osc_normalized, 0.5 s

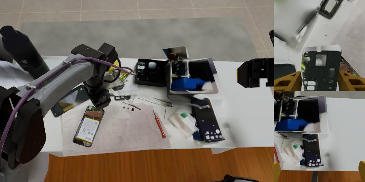R 279 -358 308, 47 -2 -88, -3 -100 0, 93. L 350 89 49, -7 4 -100, -87 -49 4, 40. Camera 54 -4 719, 43 -7 -90, -8 -100 4

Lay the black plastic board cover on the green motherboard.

[0.000, 0.000, 0.000, 0.000, 0.000, 0.000, -1.00, -0.115, 0.081, 0.013, -0.005, 0.004, -0.577, 0.24]
